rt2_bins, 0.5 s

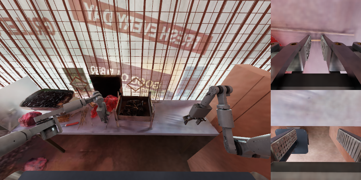R 430 -422 133, 0 0 -100, 0 -100 0, 81. L 533 279 16, 0 -1 -100, -100 3 0, 20. Base. Camera 55 2 747, 79 0 -61, 0 -100 0

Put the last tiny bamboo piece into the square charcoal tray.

0 128 128 128 128 128 128 0 125 128 133 128 130 128 198 128 128 128
